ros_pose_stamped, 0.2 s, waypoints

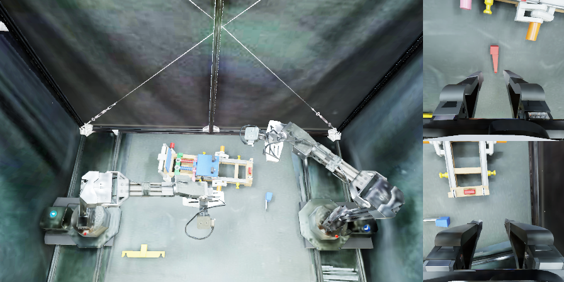R 254 -211 214, 16 14 -98, 98 -14 14, 31. L 70 28 95, 4 -1 -100, 6 -100 2, 30. Camera -215 28 1236, 44 -2 -90, 1 -100 3
right_pose: {position: {x: 0.2544, y: -0.2113, z: 0.2141}, orientation: {x: 0.746, y: 0.657, z: 0.107, w: 0.001}}
right_gripper: {position: 0.0309}
left_pose: {position: {x: 0.0696, y: 0.0276, z: 0.0951}, orientation: {x: 0.999, y: 0.033, z: 0.018, w: 0.007}}
left_gripper: {position: 0.0304}

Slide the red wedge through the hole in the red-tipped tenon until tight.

left_pose: {position: {x: 0.0661, y: 0.0240, z: 0.0703}, orientation: {x: 1.000, y: 0.024, z: 0.020, w: 0.003}}
left_gripper: {position: 0.0309}
